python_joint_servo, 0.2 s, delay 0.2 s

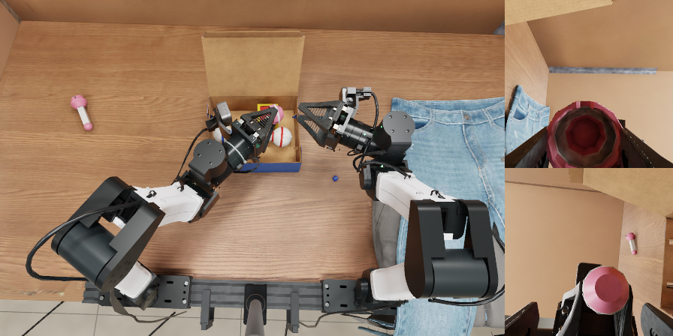R joints 2 92 34 57 -64 84, 355 -90 228, 41 91 -1, 8 -5 -100, 60. L joints -34 98 31 67 9 -91, 354 -26 210, 73 -69 1, 0 2 100, 41. Camera -8 6 910, 33 1 -94, 3 -100 0
right.servo_j([0.043, 1.610, 0.598, 0.991, -1.117, 1.462])
right.gripper.move(0.060)
left.servo_j([-0.589, 1.708, 0.547, 1.167, 0.156, -1.588])
left.gripper.move(0.041)

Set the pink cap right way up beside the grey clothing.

right.servo_j([0.091, 1.654, 0.573, 1.038, -1.114, 1.525])
right.gripper.move(0.059)
left.servo_j([-0.588, 1.720, 0.549, 1.170, 0.152, -1.587])
left.gripper.move(0.035)
